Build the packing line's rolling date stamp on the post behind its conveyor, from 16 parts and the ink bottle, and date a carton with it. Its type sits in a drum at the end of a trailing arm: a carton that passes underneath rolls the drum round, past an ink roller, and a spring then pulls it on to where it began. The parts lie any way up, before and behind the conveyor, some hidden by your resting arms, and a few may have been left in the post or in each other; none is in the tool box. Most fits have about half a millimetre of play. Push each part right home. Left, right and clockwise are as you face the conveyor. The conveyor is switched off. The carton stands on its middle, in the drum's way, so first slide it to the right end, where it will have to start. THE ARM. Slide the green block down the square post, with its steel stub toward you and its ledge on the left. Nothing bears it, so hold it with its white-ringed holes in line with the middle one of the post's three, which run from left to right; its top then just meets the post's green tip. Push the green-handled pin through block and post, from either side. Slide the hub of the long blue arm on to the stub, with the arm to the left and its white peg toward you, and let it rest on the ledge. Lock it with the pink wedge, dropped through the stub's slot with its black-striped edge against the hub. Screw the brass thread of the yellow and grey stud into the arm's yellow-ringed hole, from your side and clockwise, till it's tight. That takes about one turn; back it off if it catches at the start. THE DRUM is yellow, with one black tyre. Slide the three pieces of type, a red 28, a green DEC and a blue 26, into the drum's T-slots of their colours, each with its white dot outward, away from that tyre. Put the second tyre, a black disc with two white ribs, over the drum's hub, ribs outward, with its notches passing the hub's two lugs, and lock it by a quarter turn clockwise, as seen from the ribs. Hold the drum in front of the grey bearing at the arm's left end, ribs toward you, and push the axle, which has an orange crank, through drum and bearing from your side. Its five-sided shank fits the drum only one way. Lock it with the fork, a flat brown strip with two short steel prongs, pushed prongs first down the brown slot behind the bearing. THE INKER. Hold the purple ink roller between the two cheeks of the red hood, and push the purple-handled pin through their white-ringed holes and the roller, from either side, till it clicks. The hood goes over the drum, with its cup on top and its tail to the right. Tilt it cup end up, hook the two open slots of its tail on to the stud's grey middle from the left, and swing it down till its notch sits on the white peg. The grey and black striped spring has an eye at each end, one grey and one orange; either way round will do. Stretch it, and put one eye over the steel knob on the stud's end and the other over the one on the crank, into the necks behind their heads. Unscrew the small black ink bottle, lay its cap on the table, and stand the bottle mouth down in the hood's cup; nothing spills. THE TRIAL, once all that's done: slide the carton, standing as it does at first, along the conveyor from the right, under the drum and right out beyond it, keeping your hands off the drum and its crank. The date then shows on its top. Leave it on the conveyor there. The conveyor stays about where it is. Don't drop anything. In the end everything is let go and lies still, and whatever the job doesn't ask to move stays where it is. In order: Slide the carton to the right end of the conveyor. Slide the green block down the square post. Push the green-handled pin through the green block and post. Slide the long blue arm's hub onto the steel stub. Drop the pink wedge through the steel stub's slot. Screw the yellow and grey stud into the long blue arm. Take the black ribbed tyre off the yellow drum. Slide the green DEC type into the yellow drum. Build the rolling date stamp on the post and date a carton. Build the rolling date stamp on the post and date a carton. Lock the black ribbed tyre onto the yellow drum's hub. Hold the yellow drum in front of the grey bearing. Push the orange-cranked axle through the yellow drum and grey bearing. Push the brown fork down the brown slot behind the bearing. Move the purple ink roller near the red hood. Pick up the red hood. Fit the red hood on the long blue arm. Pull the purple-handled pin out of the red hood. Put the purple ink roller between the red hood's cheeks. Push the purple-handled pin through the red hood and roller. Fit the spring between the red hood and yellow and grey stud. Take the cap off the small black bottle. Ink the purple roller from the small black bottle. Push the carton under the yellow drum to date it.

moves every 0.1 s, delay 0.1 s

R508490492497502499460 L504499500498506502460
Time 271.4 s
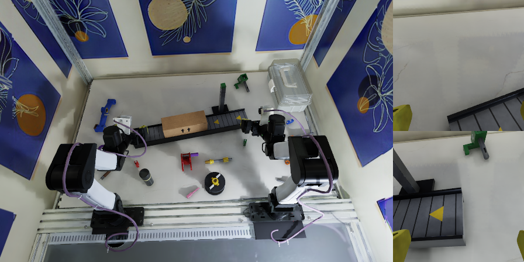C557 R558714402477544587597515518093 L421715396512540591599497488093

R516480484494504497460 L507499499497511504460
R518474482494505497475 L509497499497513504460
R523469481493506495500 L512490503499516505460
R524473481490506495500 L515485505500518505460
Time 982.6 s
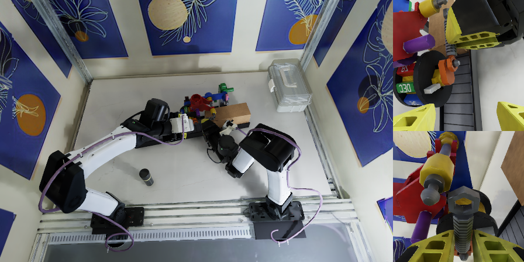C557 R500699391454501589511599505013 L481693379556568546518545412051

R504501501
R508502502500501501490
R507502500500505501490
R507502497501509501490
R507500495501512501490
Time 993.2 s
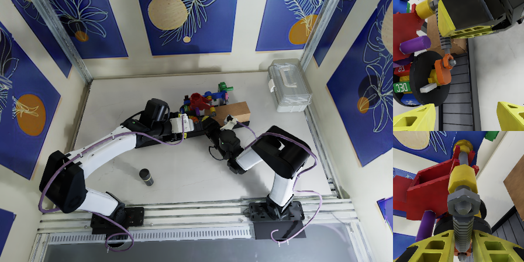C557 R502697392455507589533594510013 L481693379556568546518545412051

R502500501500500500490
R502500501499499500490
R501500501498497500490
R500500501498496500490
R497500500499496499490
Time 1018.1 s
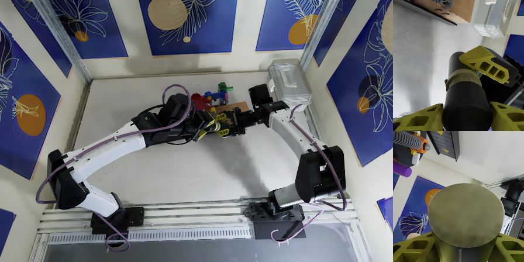C557 R512680368411545502518538409035 L506669363566563541552423536036

R502504502500501497490 L487490491
R502504502 L491494494
R502504502 L495498497
R502504502 L496498498
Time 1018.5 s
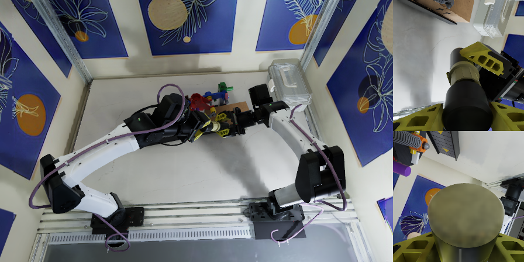C557 R511680368411545502517538409035 L503666361566563541551423537036

R502504502 L497497498
R502503502 L498497498
R501503501 L500495498
R501502501 L501494499
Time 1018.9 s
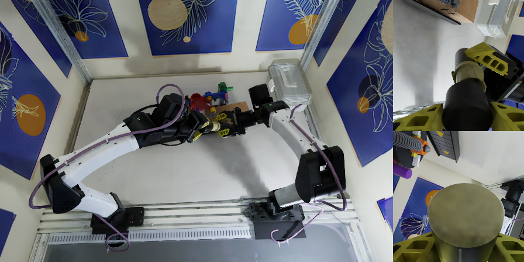C557 R512680369411546502517538409035 L502667361565565540553424539036

R500502500 L501495500
L500497500
hold
hold
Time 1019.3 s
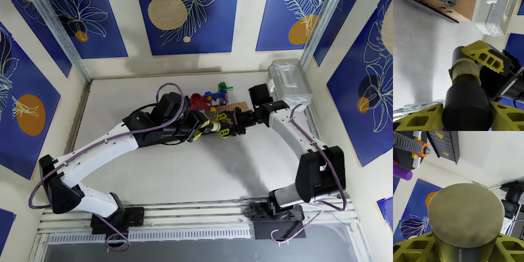C557 R512680369412547503517538409035 L502666361566564539552424538036

hold
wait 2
R506493509507498499490
R512485518514496498490
R515481523520494497490 L494514496499502506490
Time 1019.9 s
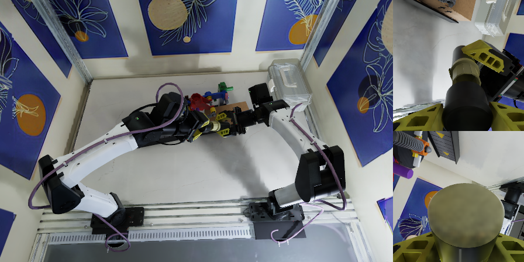C557 R512679370412547503519541411035 L502665361566564539552423538036

R517483522521494497490 L487528492498503512490
R514492514516494497490 L486531492497503513490
R511495511514494496490 L482541489496503517490
R510494512515494496490 L478549488495504519490
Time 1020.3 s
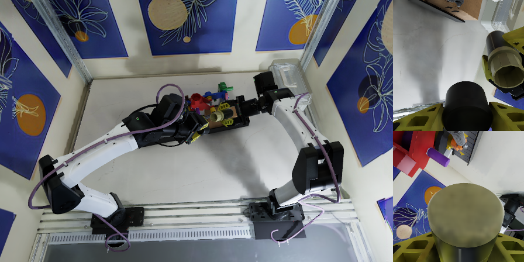C557 R515672377412548507525558423035 L500669359563568537557427537036

R510493512515495497490 L478549488495503519490
R511492514516496497490 L476553487494504521490
R511493514517495496490 L475553487495504522490
R510495514515496496490 L477551489495504521490
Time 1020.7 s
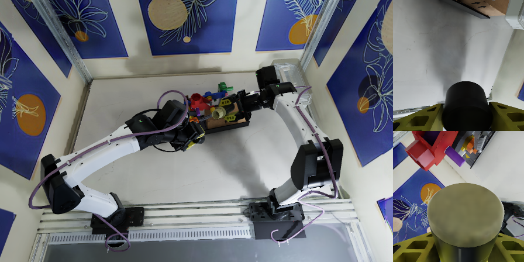C557 R516669380413548509531569435035 L496678356555577531568437537036

R509494514517495496490 L474555488494505523490
R509494514517495496490 L473557488494505524490
R509495514516496497490 L474557489494505524490
R508495514517496497490 L472560487492505525490
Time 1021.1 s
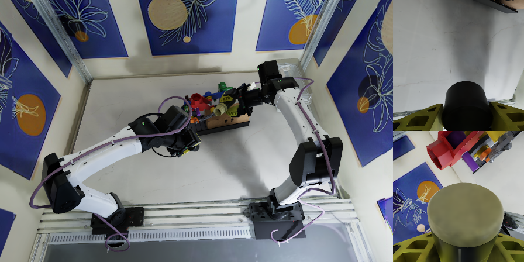C557 R517665383414549512537578449035 L491688352546585525578448535036

R508495514518495496490 L470560487492506525490
R507494515517496497490 L471556487493505524490
R506493516518495497490 L468557485492506525490
R506494516519495496490 L466557484491507525490
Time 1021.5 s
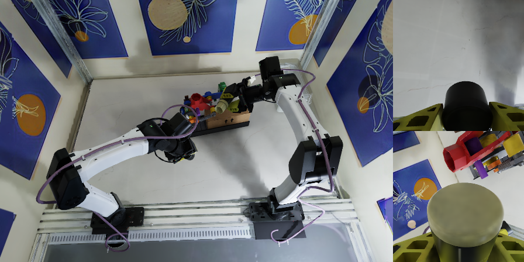C557 R518663386414549515541584465035 L486700350534592518587462533036

R506495515518496497490 L467552485492506524490
R505494515520495497490 L465554483491507525490
R503493516522495497490 L464553482491508525490
R502492516520496497490 L465548484491507523490
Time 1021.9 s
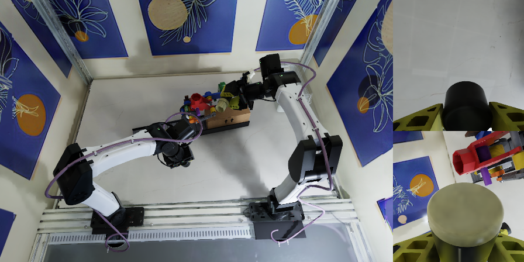C557 R518661388414548516545587480035 L481710347522597511593476528036

R502490519524495497490 L466548484491506522490
R500489520526494497490 L467546485492506521490
R499489522529493496490 L471545487494504518490
R498488522531492496490 L476543490496503514490
